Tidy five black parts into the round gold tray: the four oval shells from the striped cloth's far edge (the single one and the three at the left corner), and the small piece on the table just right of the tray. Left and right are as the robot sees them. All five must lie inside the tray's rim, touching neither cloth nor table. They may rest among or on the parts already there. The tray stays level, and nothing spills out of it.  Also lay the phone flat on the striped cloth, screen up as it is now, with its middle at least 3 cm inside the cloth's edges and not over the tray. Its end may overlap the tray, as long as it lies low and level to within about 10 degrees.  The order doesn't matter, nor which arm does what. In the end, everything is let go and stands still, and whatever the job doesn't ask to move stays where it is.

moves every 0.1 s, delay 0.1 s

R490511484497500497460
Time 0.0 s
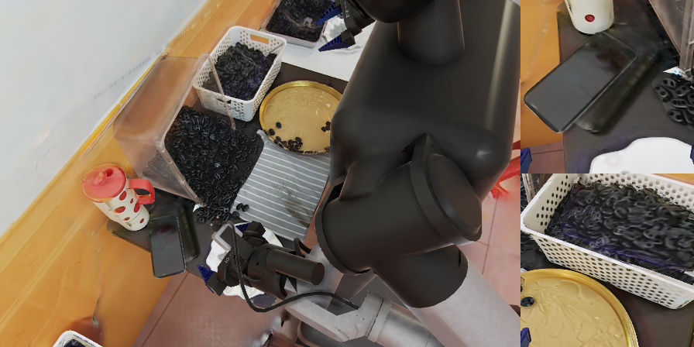C559 R542663457419559501499496600104e644607413 L476693316429555545555503583103e580634254

R481521469495499494460
R471530451492497492460
R467535445491498490463
R465535439491497490475
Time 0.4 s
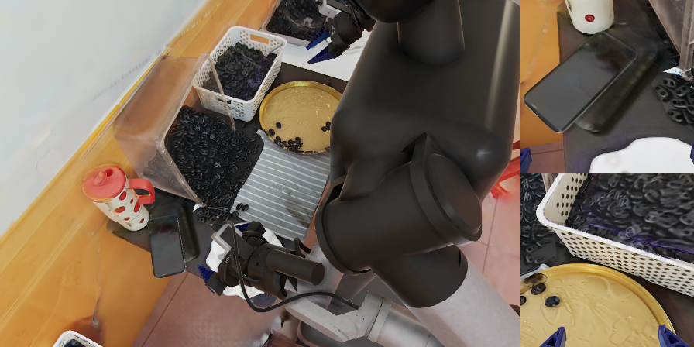C559 R532675442427568495500506600046e639607422 L476693316429555545555503583103e580634254

R464535438490497490489
R464533437490497490500
R463530438491498490500
R463525437492507483500
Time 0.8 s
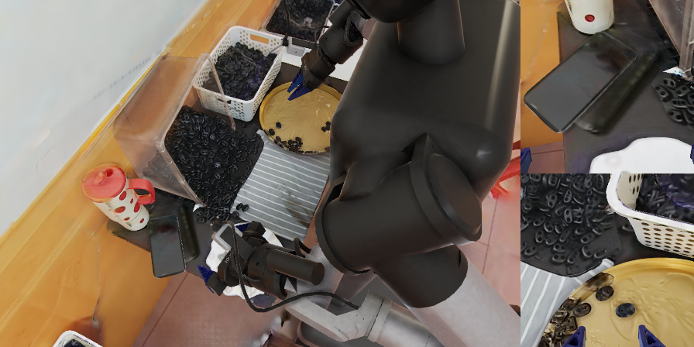C559 R520688421437577486500518598035e624619434 L476693316429555545555503583103e580634254

R464521437493514476500
R461515432496518473500e374570479
R460514430498520471500e364548463
R461513431501521472500e372522450
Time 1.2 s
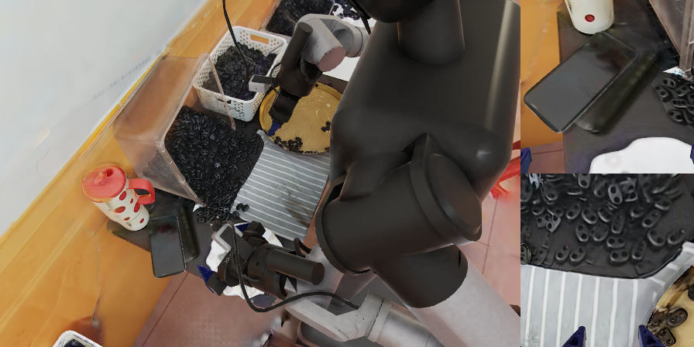C559 R505699393470595491537520591035e581646427 L476693316429555545555503583103e580634254

R465513437503521474500
R475512453504516480500
R482509468505511485500e444478472
R492505485503506492500e472487486
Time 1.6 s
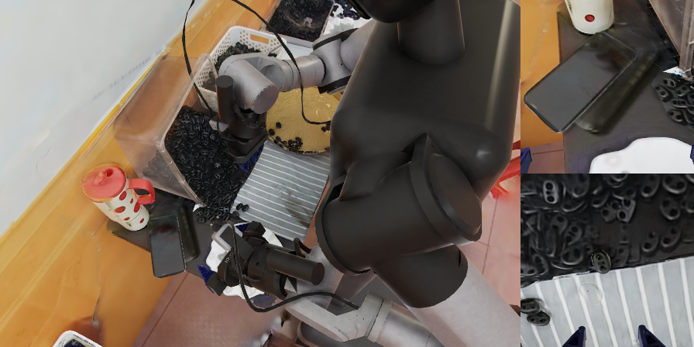C559 R495703371499600499562502579035e546647412 L476693316429555545555503583103e580634254

R496501497
hold
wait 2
R496513506500491500500
R492527511500482500500
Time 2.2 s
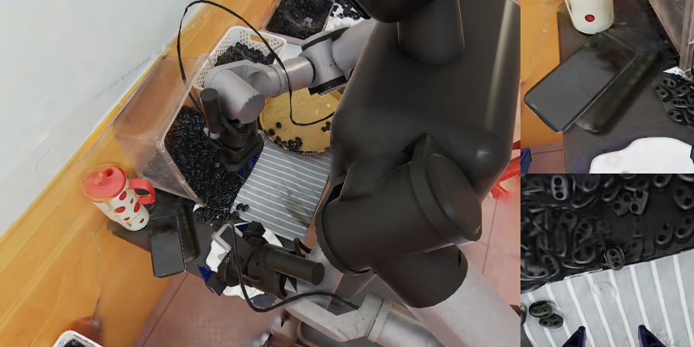C559 R493704371500600500560500580035e540644410 L476693316429555545555503583103e580634254

R493534512501483499500
R494535509501486499500e492490507
R497525504500493500500e492490507
R499515506
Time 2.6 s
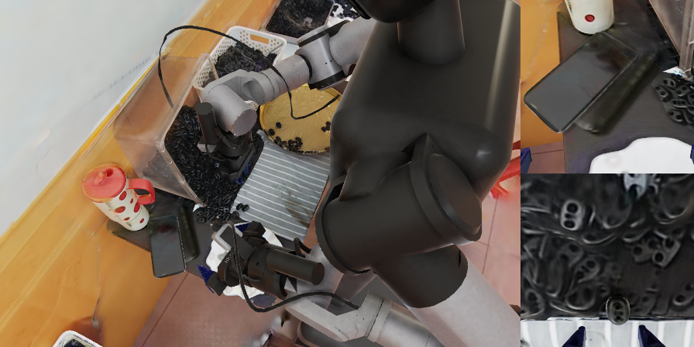C559 R490718375500600500541500591035e539642412 L476693316429555545555503583103e580634254

R500507500
R501503500
R500500498
hold
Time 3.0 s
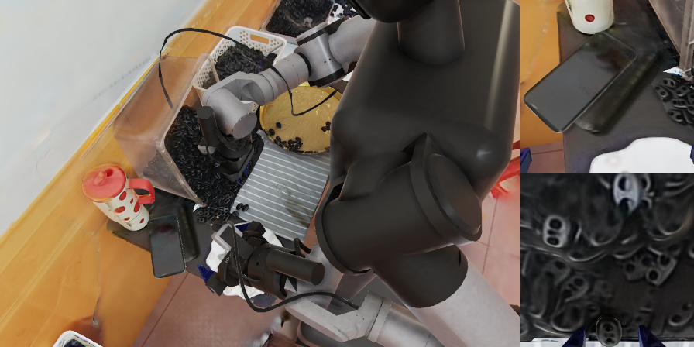C559 R490720375500600500541500591035e538641413 L476693316429555545555503583103e580634254

hold
hold
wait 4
R500500500500500500465
R500500500500500500465
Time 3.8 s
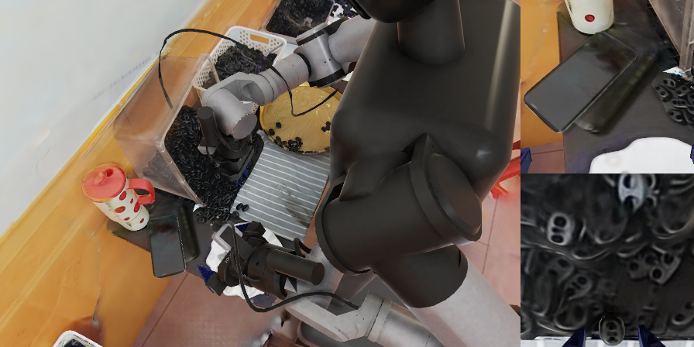C559 R490720375500600500541500591028e538641412 L476693316429555545555503583103e580634254

R500500500500500500479
R500500500500500500486
R500500500500500500486
R500500500500500500486
R501486500
R501472501
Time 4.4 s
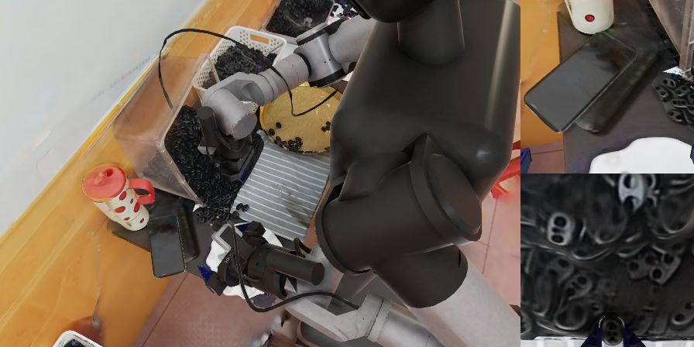C559 R491718374500600500541500591015e539641414 L476693316429555545555503583103e580634254

R510471516500513500490
R522478531500525500490e522494538
R534490542500533500490e536496546
R536496545500536501490
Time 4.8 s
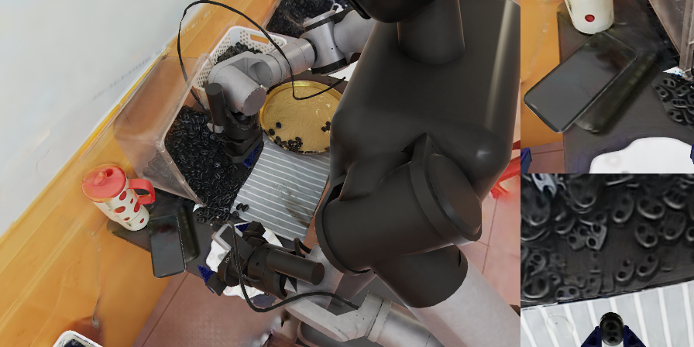C559 R498709386500600501568499574015e547639425 L476693316429555545555503583103e580634254

R540500546499538500490
R540500547500539500490
R539500547500538500490e557489530
R538500545500538500490e556483526
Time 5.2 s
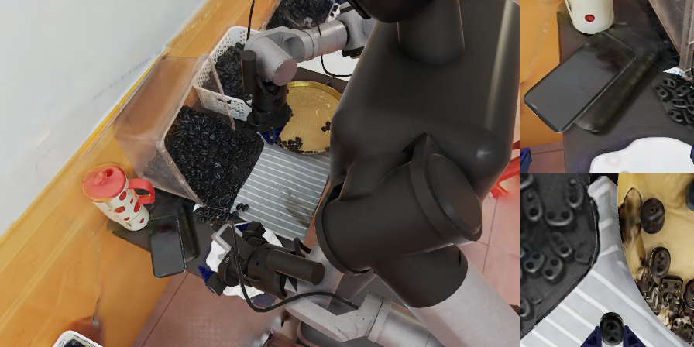C559 R515709405500600500597500525015e568639437 L476693316429555545555503583103e580634254

R530511536500529500490
R523523525500520500490
R512525513500511500490
R505521506500504500490
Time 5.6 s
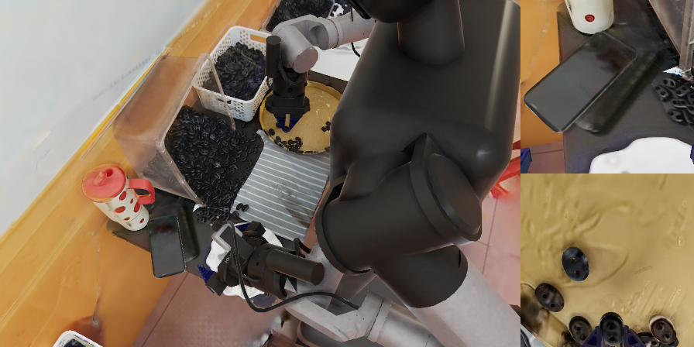C559 R523715415500600500600500495015e582636442 L476693316429555545555503583103e580634254

R501511500
R502504500
hold
hold
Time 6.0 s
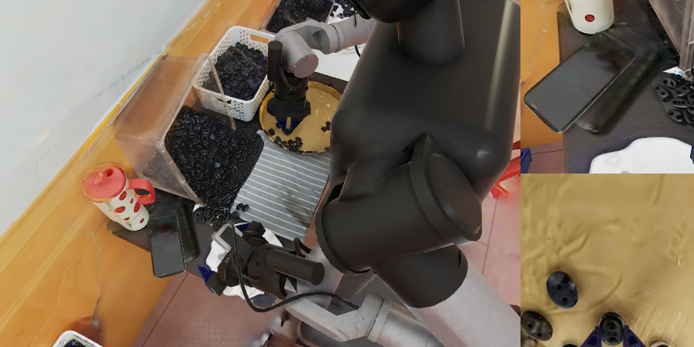C559 R524719416500600500600500493015e584637441 L476693316429555545555503583103e580634254

R500501500500500500525
R500501500500500500525
R500500500500500499520
hold
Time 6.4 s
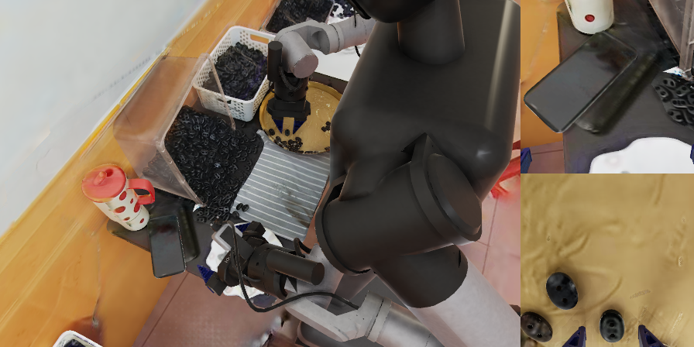C559 R524719416500600500600500493037e584637441 L476693316429555545555503583103e580634254

hold
hold
hold
R500487499
R500474498
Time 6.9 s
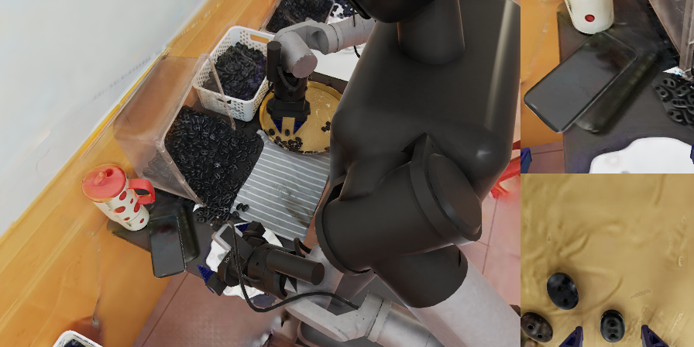C559 R524717416502600500600498493039e582637441 L476693316429555545555503583103e580634254

R486467481500504501500
R476466461500509501500
R468469446500510502500
R467474445500510502500
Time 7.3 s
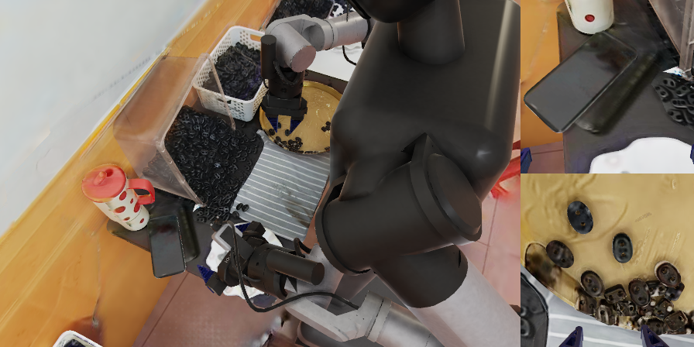C559 R517704403501600500598499481039e571639438 L476693316429555545555503583103e580634254

R468476444500510501500e445503478
R469477446500511500500e443497476
R468484446501511500500
R468491444500512501500
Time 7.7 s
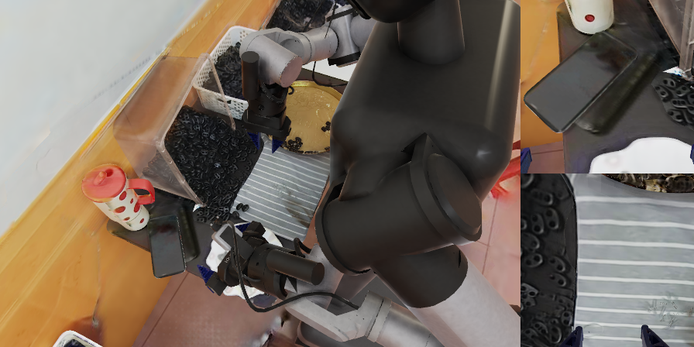C559 R504696379501600500593499464039e551641426 L476693316429555545555503583103e580634254

R470506446498511502500
R470518448496510503500e476498471
R475533453494509503500e486500477
R477542460494508503500
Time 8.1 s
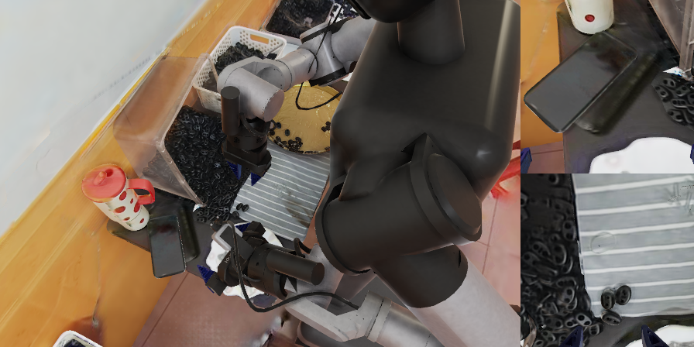C559 R493700359497600495588501452039e540642413 L476693316429555545555503583103e580634254

R485536472496507501500
R490526480497505500500
R494513490499503501500e496498496
R499505498e496496502
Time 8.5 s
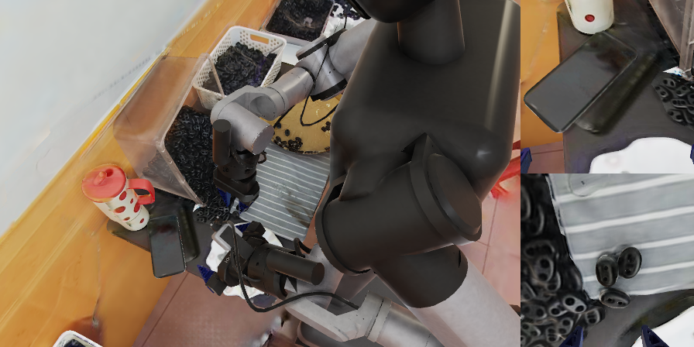C559 R487712347494599489583499445039e539644405 L476693316429555545555503583103e580634254

R499500502
hold
hold
R499509500
R499519500
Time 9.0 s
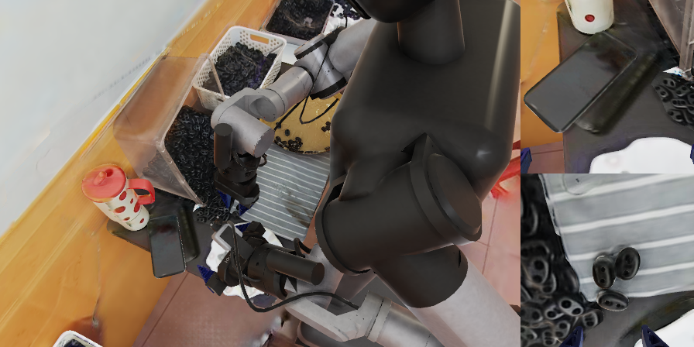C559 R486714347493599490583500444039e538644406 L476693316429555545555503583103e580634254

R501518501
R501513500
R500506499e498497503
R501502499e497496504
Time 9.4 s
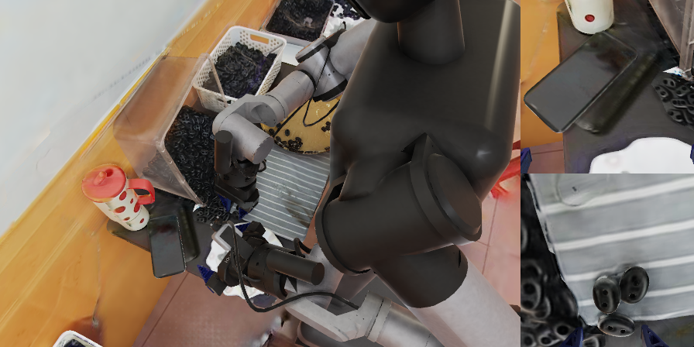C559 R487720347493599489583500444039e539644405 L476693316429555545555503583103e580634254

R499500502
hold
hold
hold
R499500500499500500462
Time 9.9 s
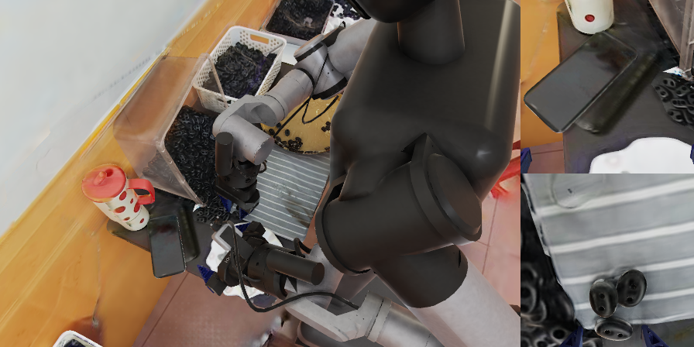C559 R486720347493599490583500444039e538644406 L476693316429555545555503583103e580634254

R499500500499500500462
R499500501500500500475
R500500501500500500479
R500500501500500500479
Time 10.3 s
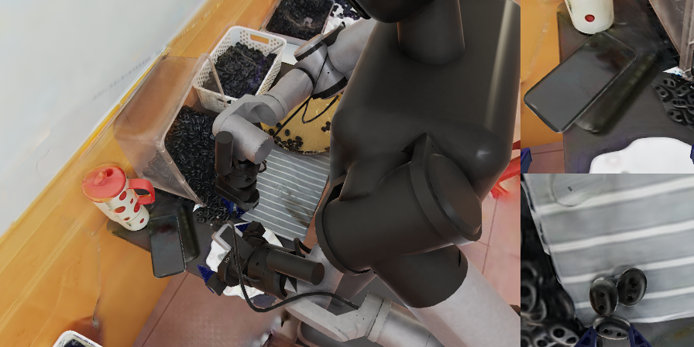C559 R486720347493599489583500445022e538643406 L476693316429555545555503583103e580634254

R500500501500500500479
R500485500
R501470501
R517471520501489501490
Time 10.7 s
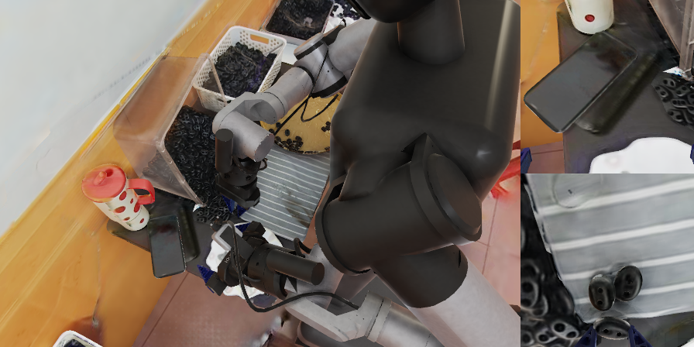C559 R487716347494599489583499444022e539643408 L476693316429555545555503583103e580634254

R536479539503477502490
R548491551505472501490
R551497549504470501490
R551500551504471500490
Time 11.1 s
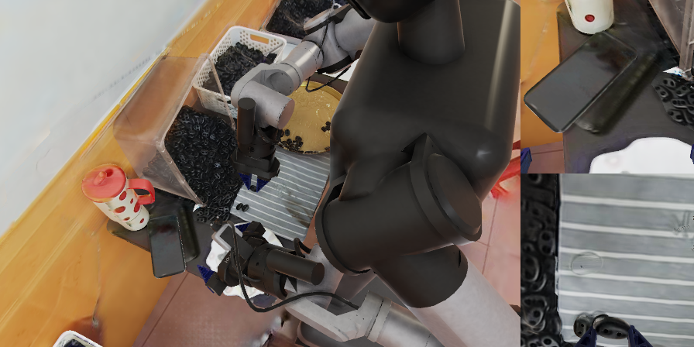C559 R504709367495600493598503480022e548638427 L476693316429555545555503583103e580634254

R550500549504471500490
R550500550504471500490e545483537
R552500550503471499490e551480534
R551499550503472499490
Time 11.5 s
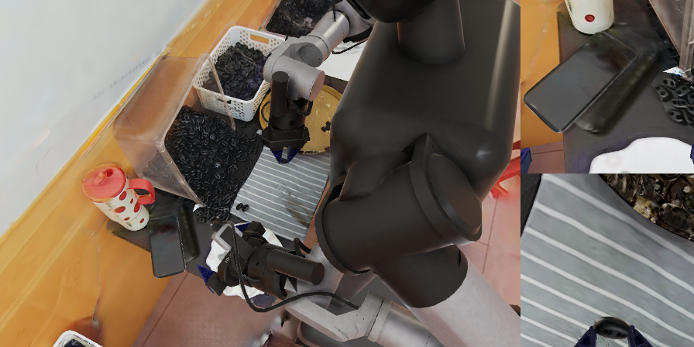C559 R525709388498600497597503524022e564628444 L476693316429555545555503583103e580634254

R549499549503472499490
R543511541502476498490
R536522535502481498490e535486507
R521525520501490499490e522502499
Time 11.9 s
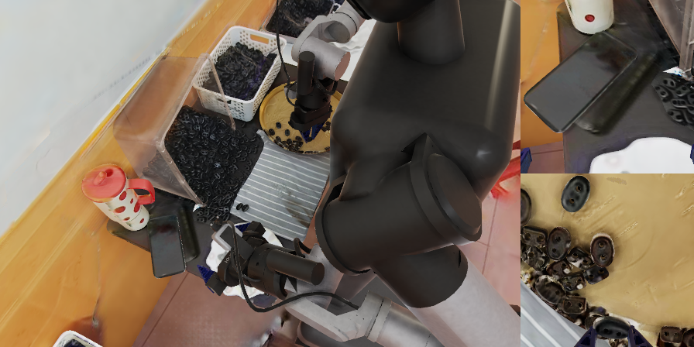C559 R542713406500600500581500558022e579619452 L476693316429555545555503583103e580634254

R508524506
R500514500
R501505500
hold
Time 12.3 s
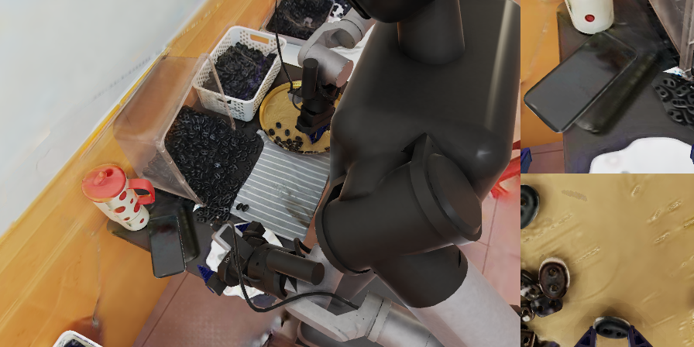C559 R544719408500600500581500559022e583620452 L476693316429555545555503583103e580634254

hold
R499500500500500500515
R499500499500500500515
R500500500500500500513
hold
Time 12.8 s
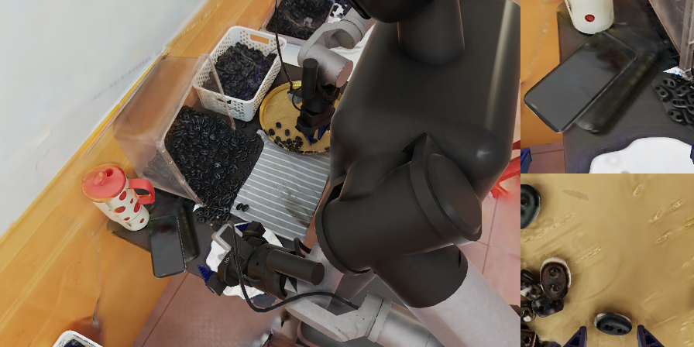C559 R544719408500600500580500559036e583620452 L476693316429555545555503583103e580634254

hold
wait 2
R499486500
R498473499
R477477479500495501500
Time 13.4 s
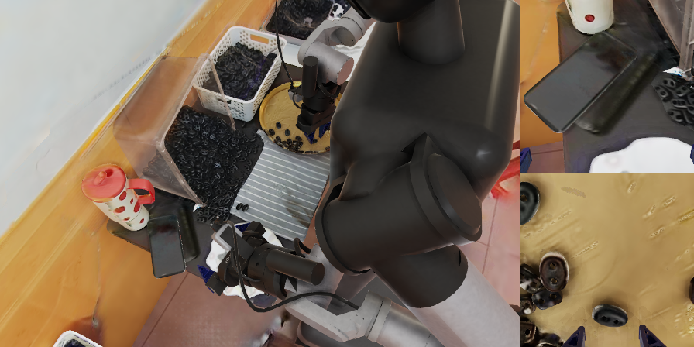C559 R544715408501600500581500559036e581620452 L476693316429555545555503583103e580634254

R460487460500491501500
R449495449499489501500e446543470
R449501451499489501500e445538462
R448502450499489501500
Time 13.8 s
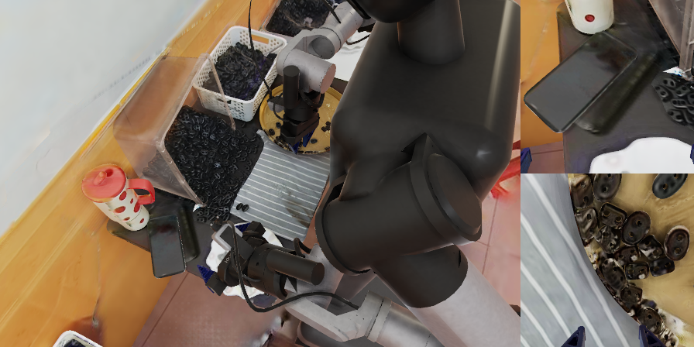C559 R528711392500600499572500569036e565629444 L476693316429555545555503583103e580634254

R450502453500489501500
R452503453500489501500
R452503454500490500500
R453503455500490500500
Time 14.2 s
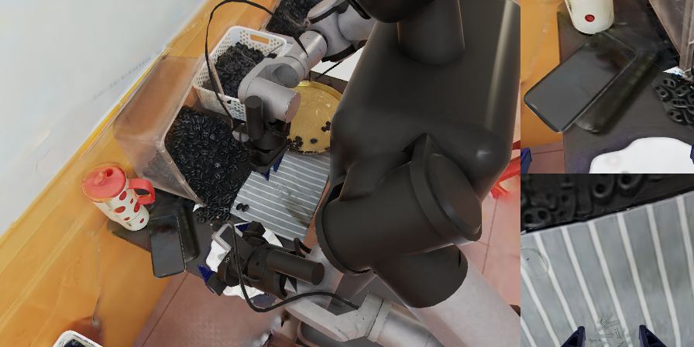C559 R505712369499600498558503581036e542636424 L476693316429555545555503583103e580634254

R453503456500490501500
R464502466500493501500
R474502476501495500500
R487501489
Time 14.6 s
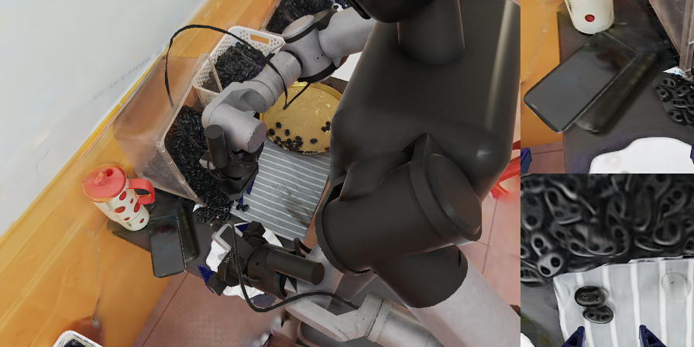C559 R491713355498600497549503587036e530634409 L476693316429555545555503583103e580634254

R496500496
hold
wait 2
R500509500
R501519500
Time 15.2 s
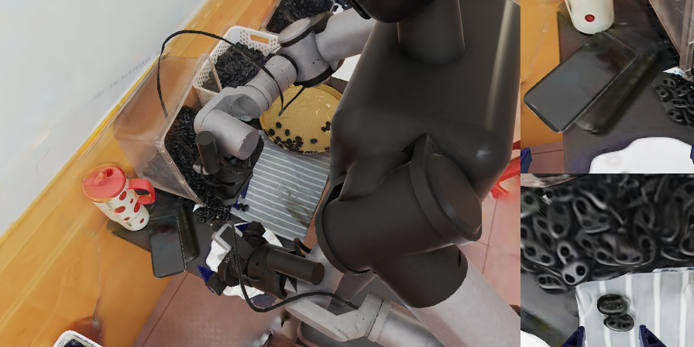C559 R489714353498600498548503588036e528634404 L476693316429555545555503583103e580634254

R502518500
R501512500
R500506499
R501502499
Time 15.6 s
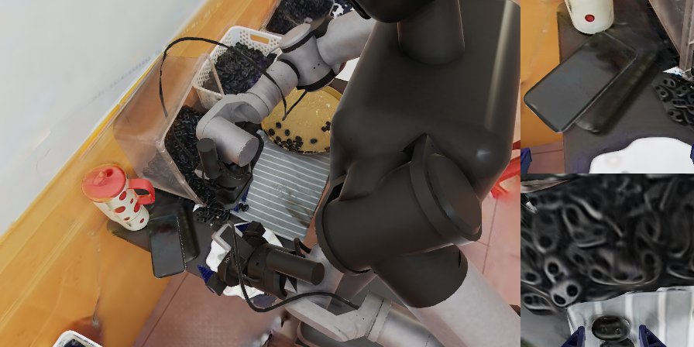C559 R489719353499600498548503588036e529635403 L476693316429555545555503583103e580634254

Re497496501
Re497496501
hold
hold
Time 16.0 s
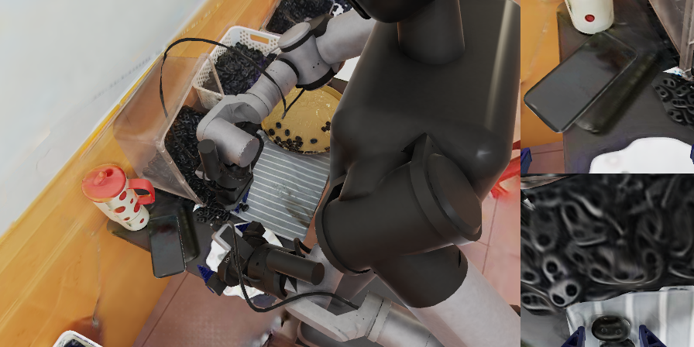C559 R489720353499600498548503588036e528634403 L476693316429555545555503583103e580634254

hold
R499500500500501500464
R499500500500501500464
R500500499500500500478
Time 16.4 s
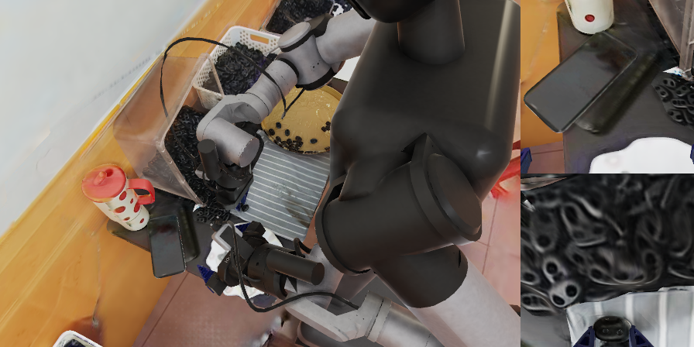C559 R489720353499600498548502588023e528634404 L476693316429555545555503583103e580634254

R500500499500500500478
R500500499500500500478
R500486499
R500472500
R514471521500509500490
R530478541500518500490
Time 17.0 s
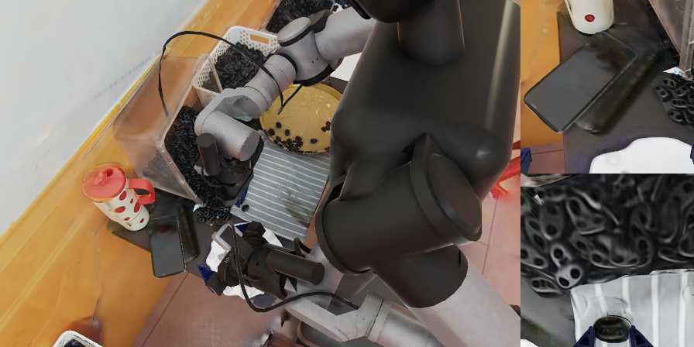C559 R491711356498600498554502584023e531633410 L476693316429555545555503583103e580634254

R540490553500521499490
R541496551499521500490
R542500553500522499490
R541499551500522499490
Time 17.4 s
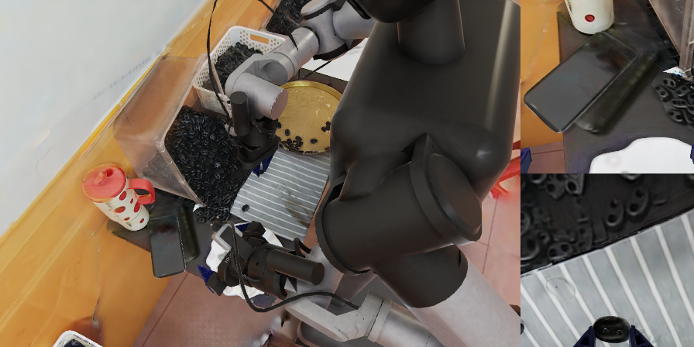C559 R508709379499600499578501562023e547633432 L476693316429555545555503583103e580634254

R540499552500523499490
R540500553500523500490
R541500554500523500490
R542500554500523499490
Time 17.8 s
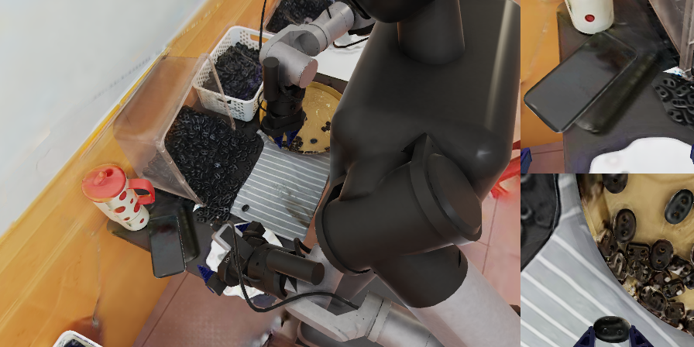C559 R522709399500600500593501536023e567629445 L476693316429555545555503583103e580634254

R535511545500519499490e554484511
R528523536501516500490e543495501
R516525519500509499490
R506522507
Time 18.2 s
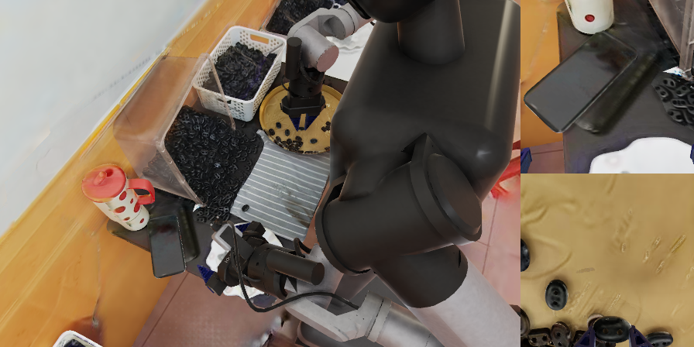C559 R535715416500600500599500512023e587623451 L476693316429555545555503583103e580634254

R500512499
R502505500
hold
hold
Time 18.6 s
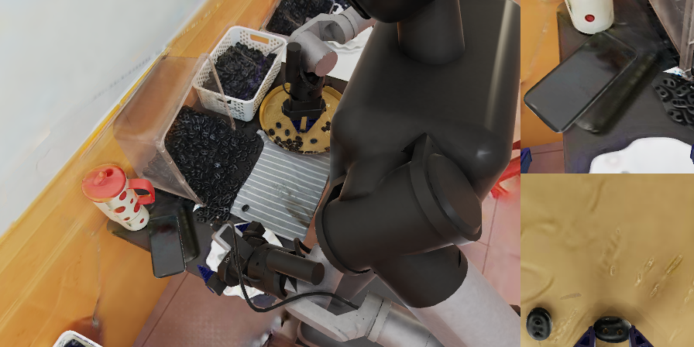C559 R535719417501600500599499511023e588624450 L476693316429555545555503583103e580634254

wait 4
R500500499500500501514
R500500499500500501508
R500499499500500500506
hold
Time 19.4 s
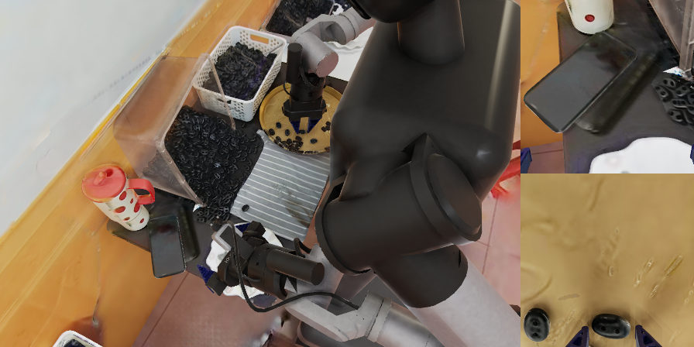C559 R535719417500600500599500511031e588624450 L476693316429555545555503583103e580634254

hold
hold
R499484499
R498469497
R481467476500508501500
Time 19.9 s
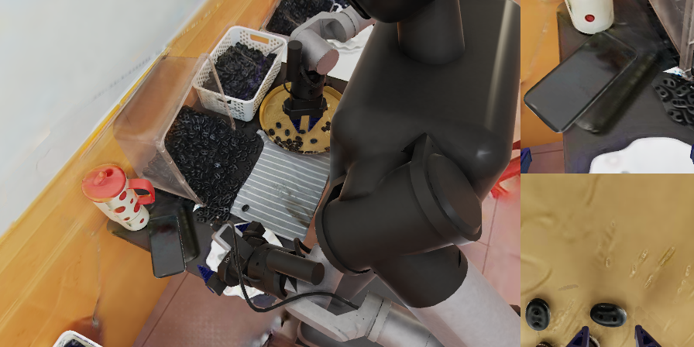C559 R536715416501600500599499511031e586624449 L476693316429555545555503583103e580634254

R467471453500517501500
R458475439499518501500e449541473
R458478440500518501500e442536467
R458481440500520501500
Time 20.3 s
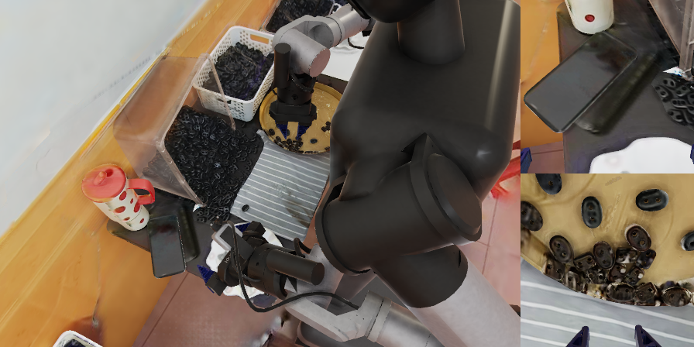C559 R523704398501600500599499486031e572633443 L476693316429555545555503583103e580634254

R460484441500520500500
R460495441500519500500
R461505442501519500500e450506453
R465522446501517500500e461502455
